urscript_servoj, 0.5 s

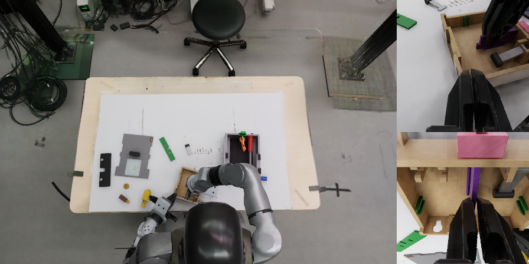R joints -92 -3 120 18 -69 -28 13, 200 59 28, 6 23 -97, -96 29 1, 3. L joints 25 33 -20 5 -15 -23 -18, 160 117 36, 74 -52 -43, -55 -83 6, 0. Camera 65 38 1115, 31 -1 -95, -1 -100 1
servoj([-1.6139, -0.0518, 2.0879, 0.3072, -1.2068, -0.4852, 0.2246]) # right
rq_move(245) # right
servoj([0.4360, 0.5696, -0.3469, 0.0891, -0.2561, -0.4067, -0.3084]) # left
rq_move(255) # left

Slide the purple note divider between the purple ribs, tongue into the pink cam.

servoj([-1.6151, -0.0577, 2.0814, 0.3041, -1.2100, -0.4969, 0.2232]) # right
rq_move(206) # right
servoj([0.4387, 0.5681, -0.3523, 0.1017, -0.2573, -0.3875, -0.3041]) # left
